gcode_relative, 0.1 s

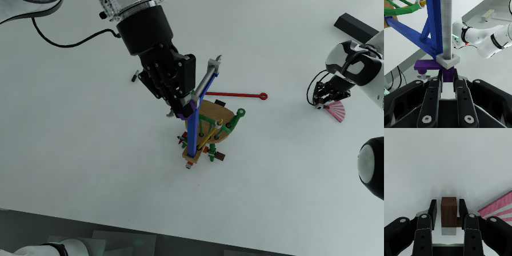R 720 -471 17, 1 11 -99, -12 -99 -11, 34. L 333 49 437, -51 -47 -72, -27 -71 66, 19. Camera 140 8 756, 45 5 -89, 14 -99 1

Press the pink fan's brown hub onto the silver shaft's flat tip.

T1 G91 G1 X0.0 Y0.0 Z0.0 A0.0 B0.0 C-0.2 S30.9
T2 G91 G1 X0.0 Y0.0 Z0.0 A0.0 B0.0 C0.0 S0.0
